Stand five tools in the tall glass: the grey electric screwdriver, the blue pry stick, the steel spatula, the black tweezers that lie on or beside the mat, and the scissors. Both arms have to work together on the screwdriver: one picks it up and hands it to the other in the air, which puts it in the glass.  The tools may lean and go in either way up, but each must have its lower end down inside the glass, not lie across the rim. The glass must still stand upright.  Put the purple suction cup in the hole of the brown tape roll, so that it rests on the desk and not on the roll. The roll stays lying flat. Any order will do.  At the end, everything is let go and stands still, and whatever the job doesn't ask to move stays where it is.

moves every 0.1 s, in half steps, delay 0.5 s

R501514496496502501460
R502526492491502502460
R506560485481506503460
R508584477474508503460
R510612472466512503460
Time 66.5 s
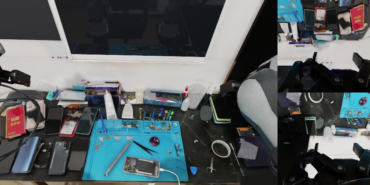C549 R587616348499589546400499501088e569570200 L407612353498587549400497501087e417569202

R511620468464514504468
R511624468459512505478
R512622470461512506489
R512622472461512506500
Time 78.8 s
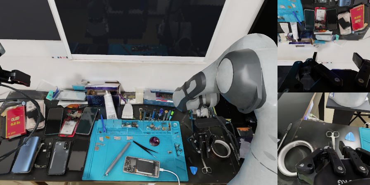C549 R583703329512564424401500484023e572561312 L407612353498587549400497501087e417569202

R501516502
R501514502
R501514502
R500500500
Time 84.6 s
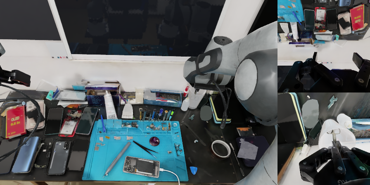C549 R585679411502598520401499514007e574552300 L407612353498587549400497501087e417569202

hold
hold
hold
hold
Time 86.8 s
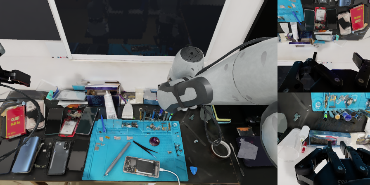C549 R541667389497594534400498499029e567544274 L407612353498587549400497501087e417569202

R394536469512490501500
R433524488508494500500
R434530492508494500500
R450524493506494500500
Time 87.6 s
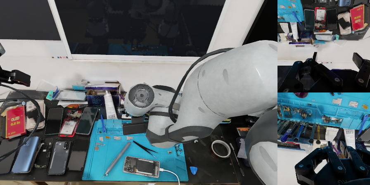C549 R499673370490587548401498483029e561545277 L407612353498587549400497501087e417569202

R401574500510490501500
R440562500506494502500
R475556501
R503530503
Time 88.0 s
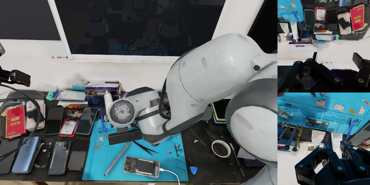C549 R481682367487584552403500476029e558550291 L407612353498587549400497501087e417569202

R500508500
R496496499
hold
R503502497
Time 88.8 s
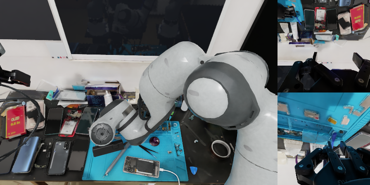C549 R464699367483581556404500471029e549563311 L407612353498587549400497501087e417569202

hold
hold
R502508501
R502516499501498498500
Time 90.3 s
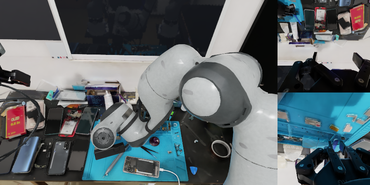C549 R465704366483581556404501470020e548566313 L407612353498587549400497501087e417569202

hold
R492490498
R485480494
R482446491
R486420492
R515404500499494496490
R540408507494488490490
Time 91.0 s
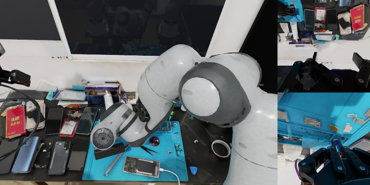C549 R465704366483581557404501470012e548566313 L407612353498587549400497501087e417569202

R577428521490478485490
R557456518491482487490
R560470514491484487490
R541476509493484488490
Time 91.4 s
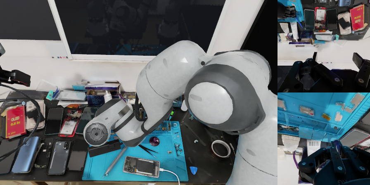C549 R461693365483580557405501470012e549560306 L407612353498587549400497501087e417569202

R556462515494482486490
R555468513493482488490
R554468515491484487490
R555466517493482488490
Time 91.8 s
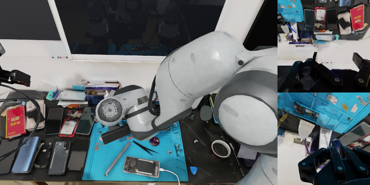C549 R473680369484585551410508457012e557551294 L407612353498587549400497501087e417569202

R558466516494482486490
R558466514494482486490
R566462518492478483490
R556466515493480488490
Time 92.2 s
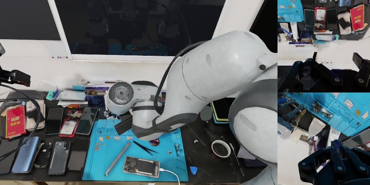C549 R484674373486588545417514446012e560548286 L407612353498587549400497501087e417569202

R574456525492476483490
R552470514493482488490
R570454525492480485490
R588448528489468478490
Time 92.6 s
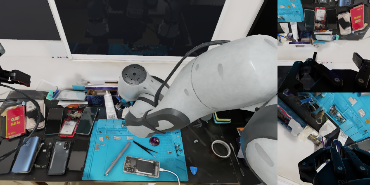C549 R494668376490591540426519436012e560545277 L407612353498587549400497501087e417569202

R621430542487464472490
R615436542487464472490
R606450537487464473490
R615464542487462473490
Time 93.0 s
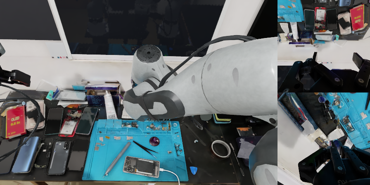C549 R508660381495594533439523424012e560544269 L407612353498587549400497501087e417569202

R618472545487462472490
R618488547487462472490
R616498544486460469490
R620510545486460469490
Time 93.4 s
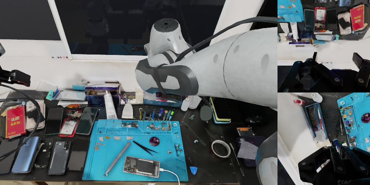C549 R529649388505597525465525410012e562543267 L407612353498587549400497501087e417569202

R624518548488460470490
R611520543488464474490
R599516540490468476490
R563508528494478484490
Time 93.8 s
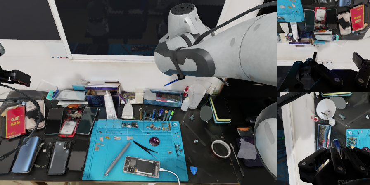C549 R557643398521596518502518402012e566544274 L407612353498587549400497501087e417569202

R538504519496488491490
R513498506499494496490
R504496501
hold
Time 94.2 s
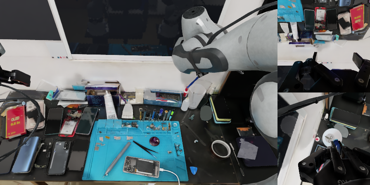C549 R582647407537592517532504405012e570546284 L407612353498587549400497501087e417569202

hold
hold
hold
hold
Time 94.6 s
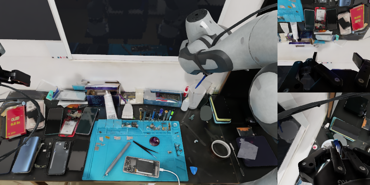C549 R589649410541590517540499408012e572547288 L407612353498587549400497501087e417569202

hold
hold
R501522498
R499544498
R500580500
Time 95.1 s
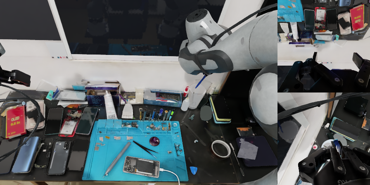C549 R589648410541589518540500408012e572547287 L407612353498587549400497501087e417569202

R501594504
R501594504
R501582504
R501560502
R501548502
R501528504
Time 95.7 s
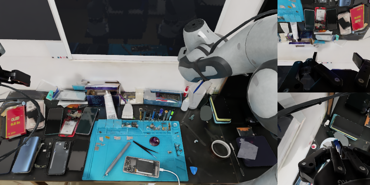C549 R589660409541590517540499408012e573549291 L407612353498587549400497501087e417569202

R501518504
R501508504501500498514
R501504502501500498511
R501500502500500500511
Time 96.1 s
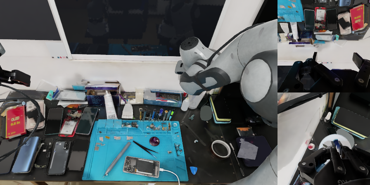C549 R589675409541590518540500408012e576552299 L407612353498587549400497501087e417569202

hold
hold
hold
hold
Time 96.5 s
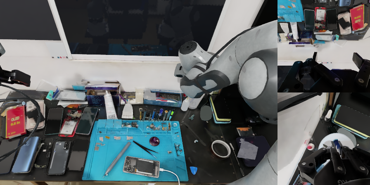C549 R589679409541589518540500409016e576554302 L407612353498587549400497501087e417569202

hold
hold
hold
R500482500
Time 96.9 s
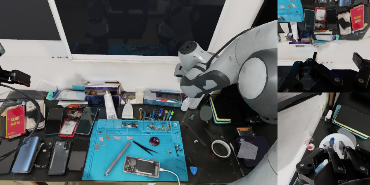C549 R589679409541589518540500409023e576554302 L407612353498587549400497501087e417569202

R500464500
R487438486500506500505
R473428472500510500505
R439454436499518502500
R417484411499528504500
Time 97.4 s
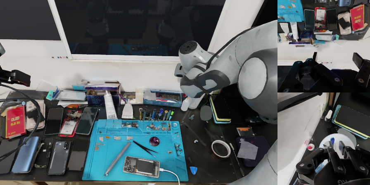C549 R589678410541589518540500409023e576553301 L407612353498587549400497501087e417569202

R403504399498532506500
R406498404501532504500
R411496403501532504500
R407500400501532504500
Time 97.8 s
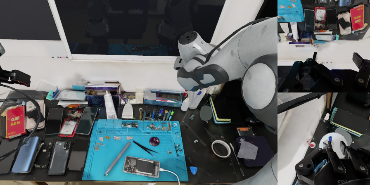C549 R585667406542590516535501406028e573550294 L407612353498587549400497501087e417569202

R406500404500532506500
R409500407501532504500
R409516415501532504500
R409528423499532504500
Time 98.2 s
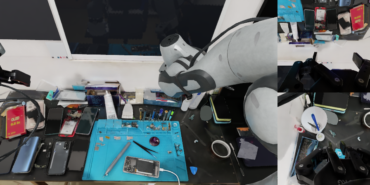C549 R565666387540591506512501401028e567546283 L407612353498587549400497501087e417569202

R411548438499532504500
R412560449501530504500
R411580463501530504500
R413590470501530504500
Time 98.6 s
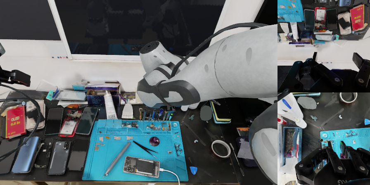C549 R545667367537593498488502401028e563544275 L407612353498587549400497501087e417569202

R417596477501530504500
R420596480501528504500
R453578489501516502500
R484560500
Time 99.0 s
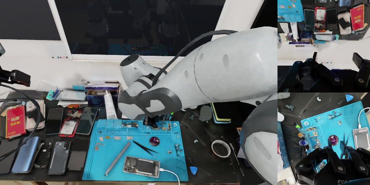C549 R525677354532594489466501406028e560546281 L407612353498587549400497501087e417569202

R504526507
R501506502
hold
hold
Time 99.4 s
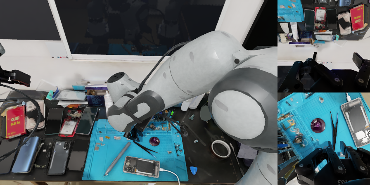C549 R508697348526595483447499415028e556553298 L407612353498587549400497501087e417569202

hold
hold
R502506499
R502512499
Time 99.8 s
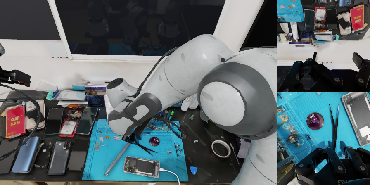C549 R507703348525595483446499416028e554556303 L407612353498587549400497501087e417569202

R502514499501498498500
R500516500
R498516501
R498512501
R499510502
R499508502
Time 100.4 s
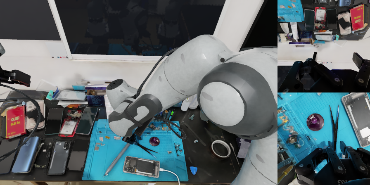C549 R508703348526595483446500416028e554556303 L407612353498587549400497501087e417569202

R498510501
R498510501
R498510501
R498508501
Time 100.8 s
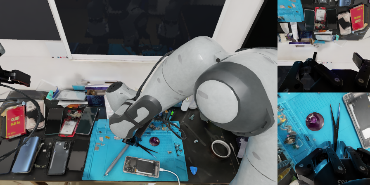C549 R508706348527595483447500415028e554558305 L407612353498587549400497501087e417569202

R500500500
hold
hold
hold
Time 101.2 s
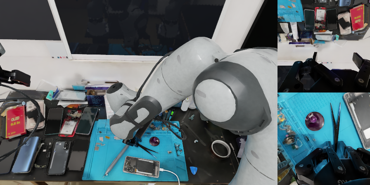C549 R508708348527595483447500415028e553558306 L407612353498587549400497501087e417569202

R500502500500500500473
R500502500500500500473
R500502500500500500476
R500502500500500500487
R500502500500500500492
R500502500500500500492
R500502500500500500492
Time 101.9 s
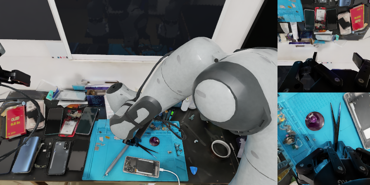C549 R508708348527595484447500415019e553558306 L407612353498587549400497501087e417569202

hold
R500486500
R500470500
R508432502502504499492
R515406504506508500492
R543398518521526500492
R567408529532542498492
R585418538538550496492
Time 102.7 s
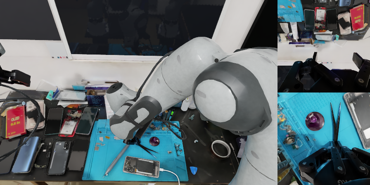C549 R508707348527595484447500415009e553558306 L407612353498587549400497501087e417569202

R583420539540554497492
R584416542543554495492
R588416543545552496492
R587416545545552496492
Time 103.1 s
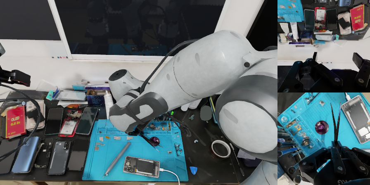C549 R514688352526596491435510424009e557549289 L407612353498587549400497501087e417569202

R588418543543554495492
R587422547541554495492
R586426550541554495492
R585438559543552495492
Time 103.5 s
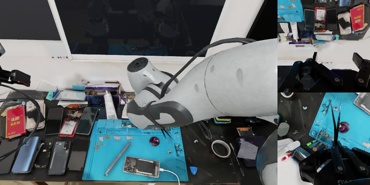C549 R532671361528595510412530463009e562544268 L407612353498587549400497501087e417569202

R583448566543552493492
R585466577541552495492
R582476587541552495492
R582488595539552494492
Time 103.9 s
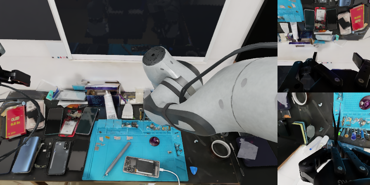C549 R550654371538589526407536512009e562543255 L407612353498587549400497501087e417569202

R579492598541552495492
R566496591536546496492
R561494581531540494492
R540494552520528495492
